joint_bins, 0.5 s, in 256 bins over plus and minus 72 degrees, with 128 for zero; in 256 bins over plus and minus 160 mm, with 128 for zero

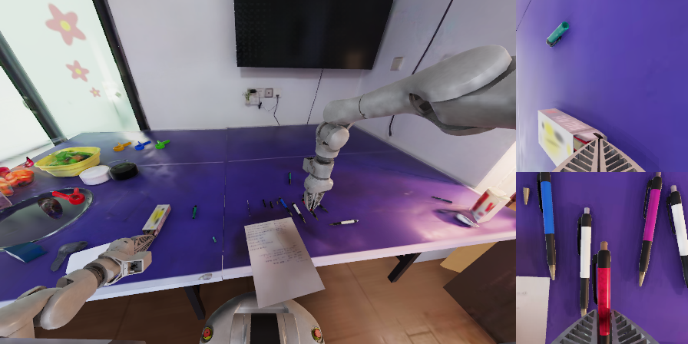R joints 37 -20 -140 -59 142 -61 -11, 436 -202 74, 4 1 -100, 28 -96 0, 9. L joints 127 58 -16 -118 31 17 -3, 318 441 20, 85 2 -52, -52 -1 -85, 0. Base. Camera -113 27 610, 84 0 -55, 0 -100 1

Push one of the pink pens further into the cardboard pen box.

134 131 133 113 100 129 149 0 120 131 132 131 126 129 126 0 128 128 128
